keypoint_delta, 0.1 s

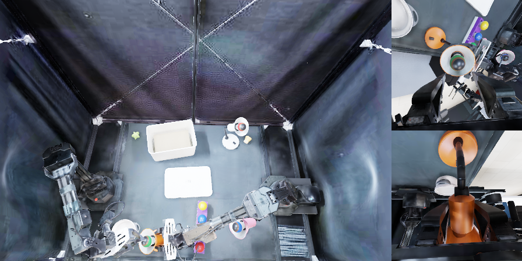R -147 1085 -5, -65 76 -5, 9 1 -100, 35. L -204 964 -15, 56 83 5, 74 -52 43, 54. Camera 1230, 2 90 44, 100 -3 0

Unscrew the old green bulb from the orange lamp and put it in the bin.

R500500500504500466497500535 L513518499498500499504498506
